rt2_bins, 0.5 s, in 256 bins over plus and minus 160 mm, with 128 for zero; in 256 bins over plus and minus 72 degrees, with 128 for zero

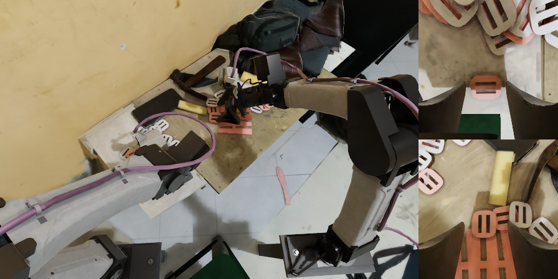R 412 -15 44, 13 88 -47, 99 -13 2, 60. L 198 141 17, 39 23 -89, 50 -86 0, 56. Camera 25 56 619, 44 -5 -89, -5 -100 3

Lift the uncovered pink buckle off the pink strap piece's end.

0 126 127 118 124 125 130 82 128 128 128 128 128 128 90
